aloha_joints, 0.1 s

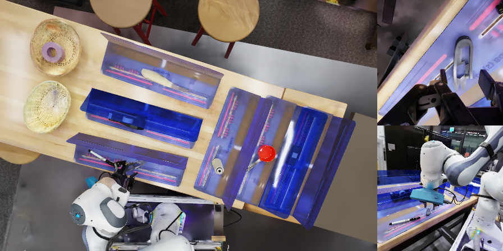R joints 22 -26 15 -166 -17 136 116, 285 136 40, 12 -31 -94, 94 35 0, 47. Camera 650 -110 1101, -16 0 -99, 0 -100 0
[0.390, -0.459, 0.265, -2.894, -0.288, 2.365, 2.031, 0.54]

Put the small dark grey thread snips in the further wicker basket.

[0.358, -0.422, 0.280, -2.902, -0.335, 2.408, 2.049, 0.53]
